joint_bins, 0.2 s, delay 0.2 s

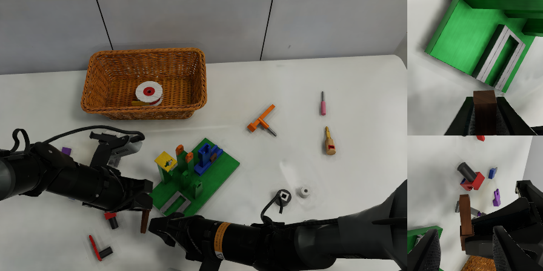R joints 68 103 -30 2 -38 -104, 168 76 85, 36 78 -52, 2 55 83, 37. L joints -13 97 -37 -56 41 35, 227 115 68, -1 -57 -82, -11 -82 57, 14. Camera -1 15 684, 52 -4 -85, -9 -100 0

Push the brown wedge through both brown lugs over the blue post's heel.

128 134 123 128 127 128 93 128 128 128 128 129 128 0
